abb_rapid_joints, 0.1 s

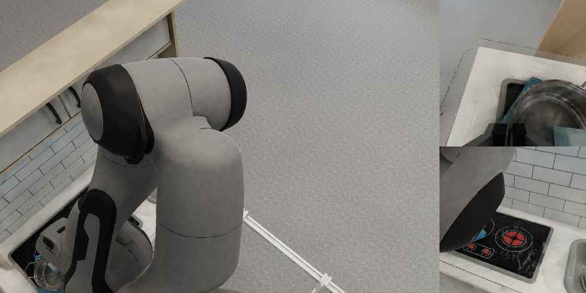R joints -56 36 41 -167 -28 194 -44, 314 97 105, 11 48 -87, 98 8 17, 5. Camera -82 38 1052, 34 -39 -86, -76 -65 0
MoveAbsJ [-55.5,35.7,41.3,-167.4,-28.5,193.8,-43.9], vmax, fine, tool0;
g_MoveTo 5.1;

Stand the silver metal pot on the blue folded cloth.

MoveAbsJ [-54.8,36.0,40.9,-167.2,-27.7,194.0,-44.7], vmax, fine, tool0;
g_MoveTo 0.0;
